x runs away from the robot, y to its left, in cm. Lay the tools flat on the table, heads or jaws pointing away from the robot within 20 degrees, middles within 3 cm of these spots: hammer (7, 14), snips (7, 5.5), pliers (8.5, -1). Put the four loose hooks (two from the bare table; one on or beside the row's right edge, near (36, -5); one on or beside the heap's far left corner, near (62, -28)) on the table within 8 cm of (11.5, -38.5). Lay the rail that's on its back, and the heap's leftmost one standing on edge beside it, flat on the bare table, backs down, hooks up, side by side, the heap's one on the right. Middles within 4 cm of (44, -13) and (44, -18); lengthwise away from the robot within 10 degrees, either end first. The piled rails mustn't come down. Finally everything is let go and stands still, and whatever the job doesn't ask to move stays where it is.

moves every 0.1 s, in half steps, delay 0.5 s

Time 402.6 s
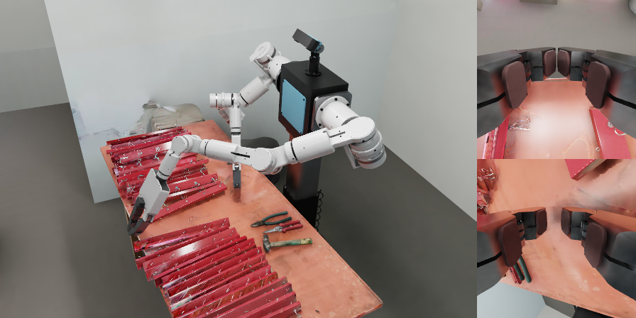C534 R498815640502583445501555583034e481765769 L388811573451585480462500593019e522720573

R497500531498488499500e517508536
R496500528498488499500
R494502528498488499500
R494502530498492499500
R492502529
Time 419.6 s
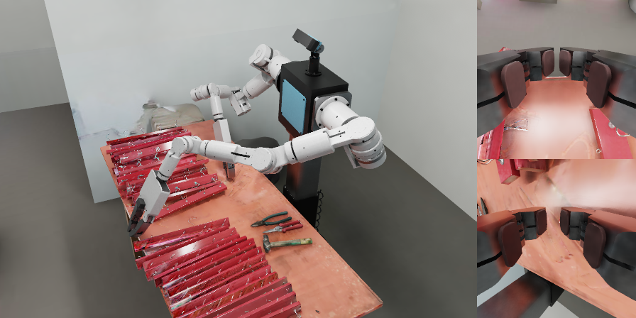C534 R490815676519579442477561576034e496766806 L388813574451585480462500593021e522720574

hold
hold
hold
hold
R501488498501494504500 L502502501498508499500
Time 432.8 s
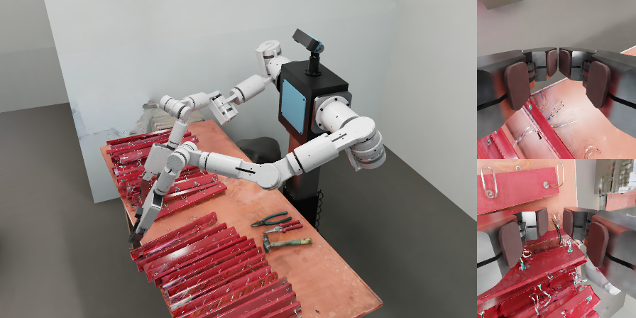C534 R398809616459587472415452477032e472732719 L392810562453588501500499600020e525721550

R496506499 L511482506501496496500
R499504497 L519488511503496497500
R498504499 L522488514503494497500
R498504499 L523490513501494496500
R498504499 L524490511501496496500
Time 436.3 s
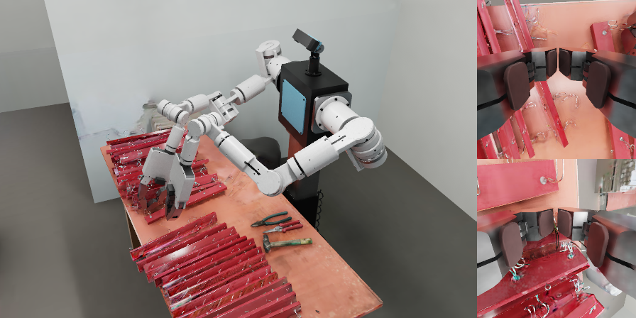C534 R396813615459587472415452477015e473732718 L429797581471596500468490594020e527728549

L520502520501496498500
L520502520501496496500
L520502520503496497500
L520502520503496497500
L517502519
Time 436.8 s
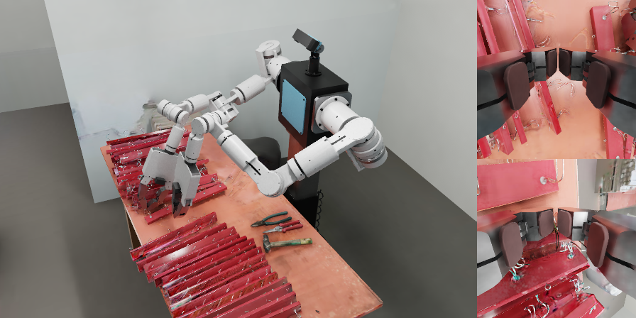C534 R396813615459587472415452477015e473732718 L435797585474597501464490593020e527729549

L514502520501496498500
L515504523501496496500
L516504525501498496500e496494505
L516502527501496496500e497494503
L515504523501496496500
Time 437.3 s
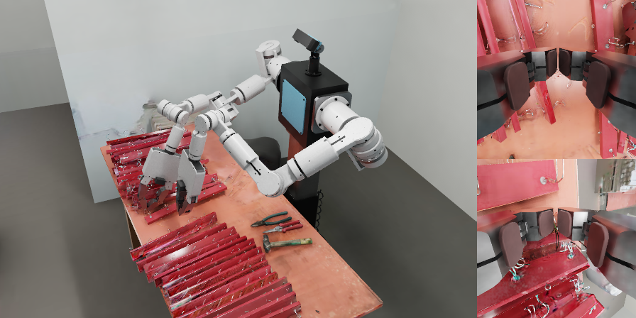C534 R396813615459587472415452477015e473732718 L440797589476597501461489591020e527730551

L515504524503496497500
L515504524
L513502522501498498500
L513504522501496496500
L515504524
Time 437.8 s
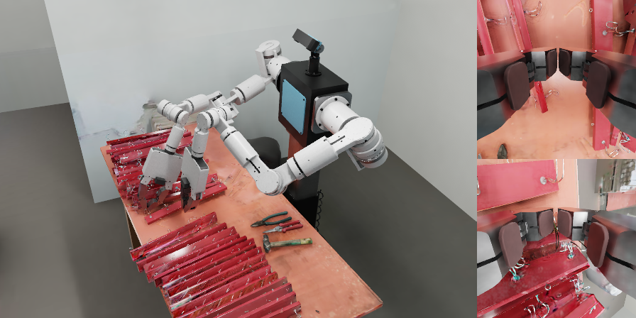C534 R396813615459587472415452477015e473732718 L444798596479598502457489590020e527730553

L515504524501496496500
L515506524501496496500
L514504526501496496500e497494503
L516504527503496497500e497494501
L513504522
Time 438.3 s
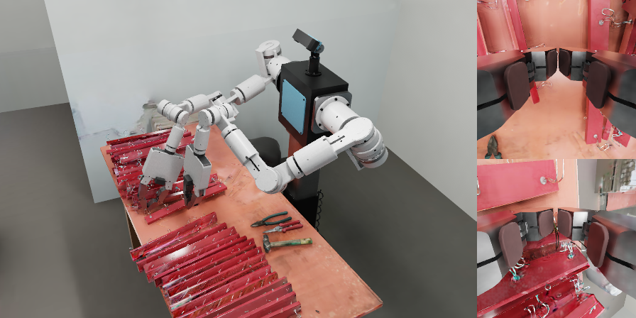C534 R396813615459587472415452477015e473732718 L448799601481598502454489588020e526731556

L512504519501498498500
L511512517501496496500
L508516518
L510520514
L509518512501498498500
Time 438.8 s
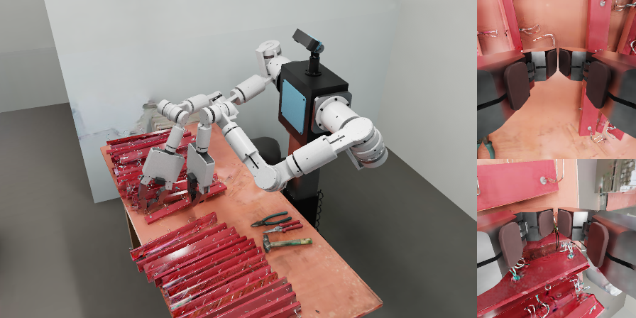C534 R396813615459587472415452477015e473732718 L452800608485599503450489586020e526730559

L507516511
L507514511
L507512509501498498500e499500496
L504508506e498496495
L499508502
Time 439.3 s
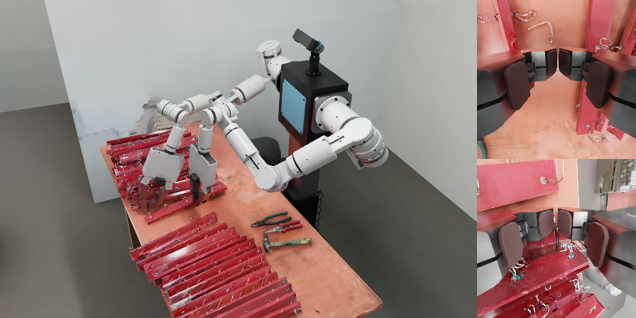C534 R396813615459587472415452477015e473732718 L455804611487599504448490585020e526732561

L500512500
L500512500
L500510500
L500510500
L500508500
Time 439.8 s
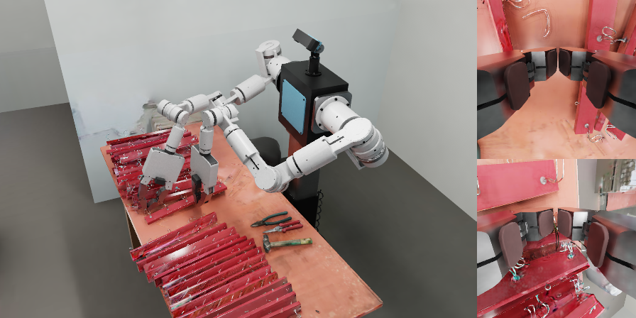C534 R396813615459587472415452477015e473732718 L457807614488599505447490584020e526733562

L501506498
L500506500
L502508501
L502506501
L500506500
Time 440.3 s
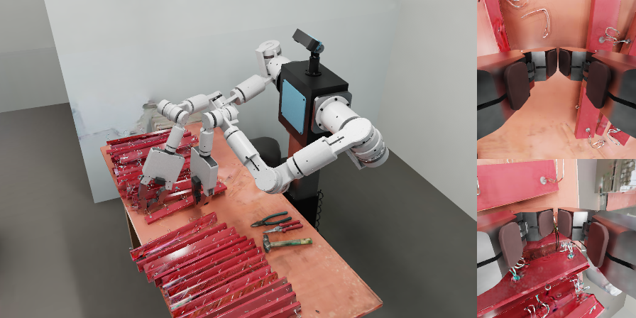C534 R396813615459587472415452477015e473732718 L456809614488599504447490584020e527735561

L500504500
L500504500
L500506500
L500506500
L500506500
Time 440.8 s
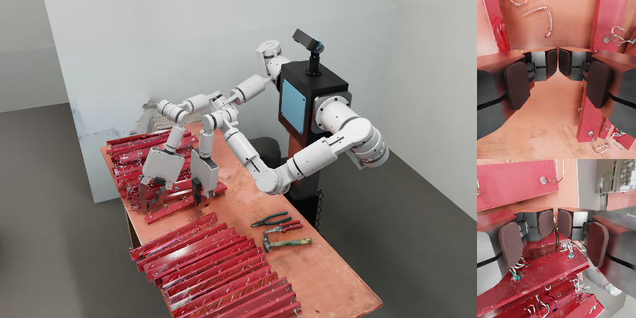C534 R396813615459587472415452477015e473732718 L457811614488599504446490584020e527736561

L500504500
L500504500
L500504500
L500504500
hold
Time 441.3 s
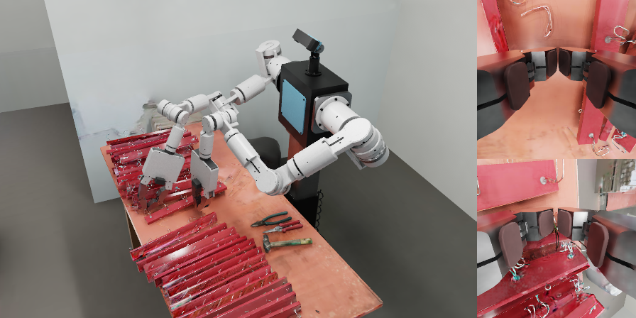C534 R396813615459587472415452477015e473732718 L457812614488599504446490584020e528736561

hold
hold
hold
R500500500500500500496 L503508499
L504516495
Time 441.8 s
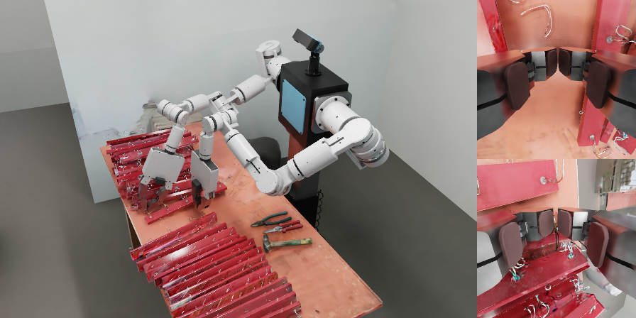C534 R396813615459587472415452477015e473732718 L457813614488599504446490584020e528737561

R500500500500500500505 L505518493
L504512495
L506504494
L508500490
L505500493
R500500500500500500505 L505502493e508514503
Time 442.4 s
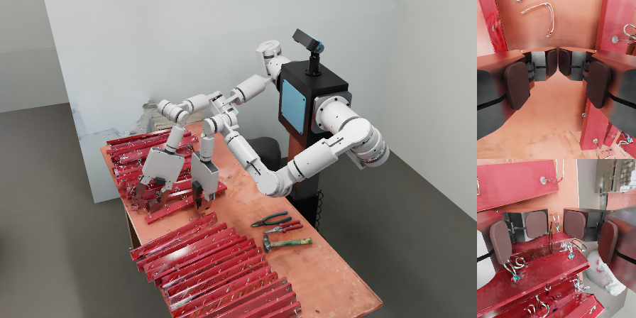C534 R396813615459587472415452477011e473732718 L457816613488599504446490584020e528738560

L507502492e508516503
L506502494
R500500500500500500505 L505500493
L505500493
R500500500500500500505 L505500493
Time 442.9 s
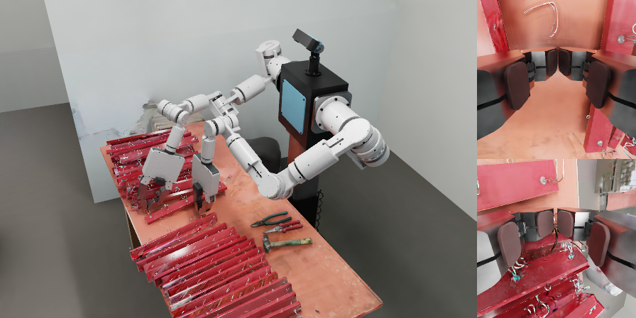C534 R396813615459587472415452477010e473732718 L458816611487599504446490584020e529740558

L505500493
L504500495
R500500500500500500505 L504500495
L504500495
L503500497
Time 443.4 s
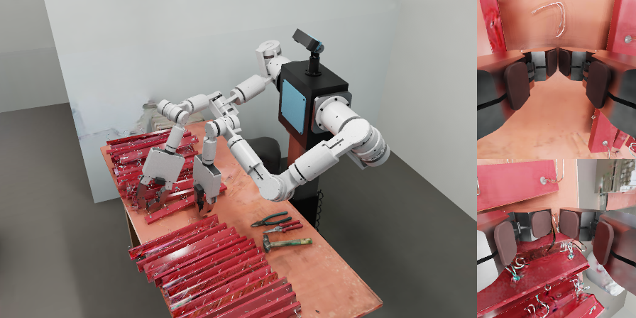C534 R396813615459587472415452477011e473732718 L459817610487599504446490584020e531742558

R500500500500500500505 L503500497
L503500497
L503500497
R500500500500500500505 L502500494e505510504
L504502495e505510504
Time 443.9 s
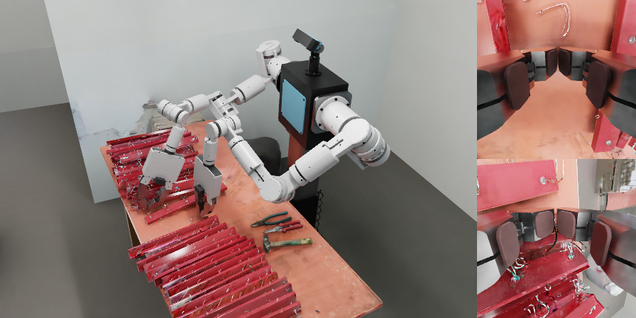C534 R396813615459587472415452477010e473732718 L460816608487599504447490584020e531743557

L505502498
R500500500500500500505 L503500497
L501500496
L503500497
R500500500500500500505
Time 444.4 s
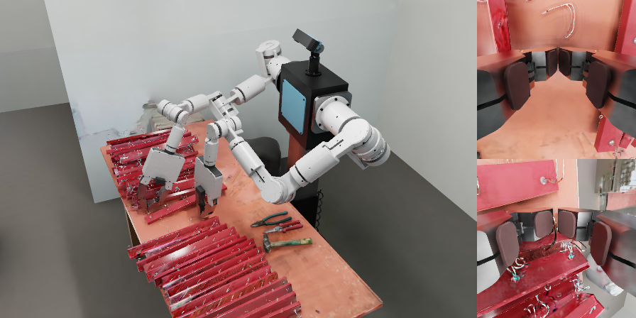C534 R396813615459587472415452477009e473732718 L461817607487599504446490584020e532744556

hold
hold
R500500500500500500505
hold
hold
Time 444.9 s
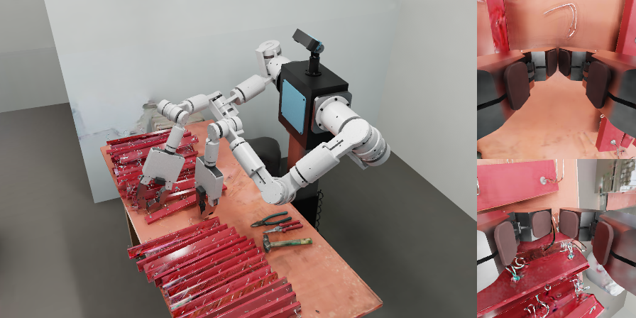C534 R396813615459587472415452477011e473732718 L461816606487599504447489584020e532745556

R500500500500500500505
hold
hold
R500502500500500500505
hold
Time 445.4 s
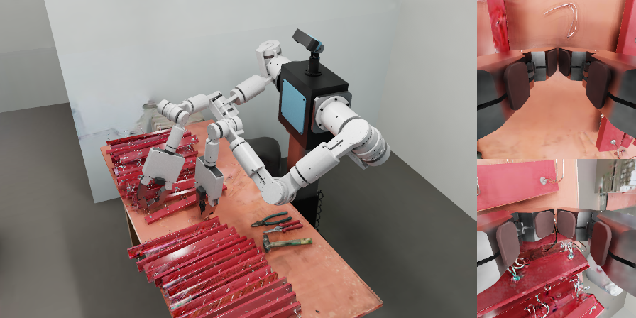C534 R396813615459587472415452477010e473732718 L462816606487599504447490584020e532745556

hold
R500500500500500500505
hold
hold
R502500501500500500505
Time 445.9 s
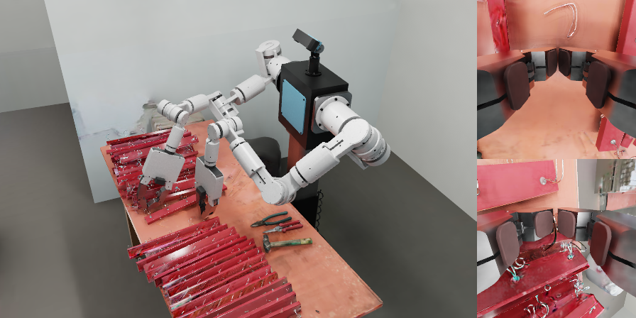C534 R395813615459587472415452477009e473732718 L462816606487599504447490584020e532745556

hold
hold
R500500500500500500505
hold
hold
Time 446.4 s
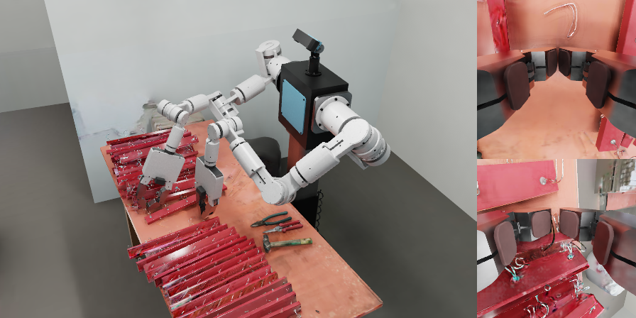C534 R395813615459587472415452477011e473732718 L462816606487599504447490584020e532745556

R500500500500500500505
hold
hold
R500500500500500500505
hold
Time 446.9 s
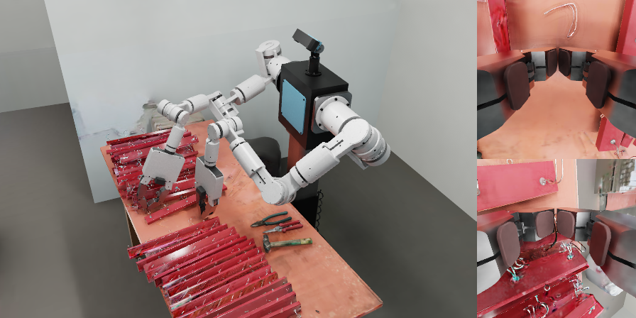C534 R395813615459587472415452477010e473732718 L462816606487599504447490584020e532745556

hold
R500500500500500500505
hold
hold
R500500500500500500505
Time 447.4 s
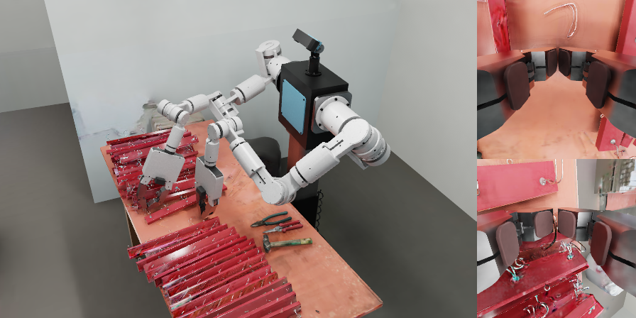C534 R395813615459587472415452477010e473732718 L462816606487599504447490584020e532745556

hold
hold
R500502500500500500505
R500502500
hold
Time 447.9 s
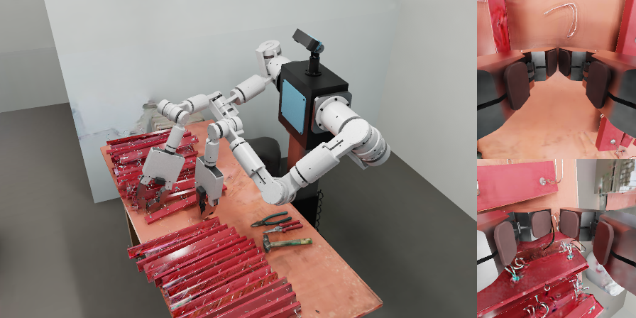C534 R395813615459587472415452477011e473732718 L462816606487599504447490584020e532745556

R500500500500500500505
hold
hold
R499500502500500500505
hold
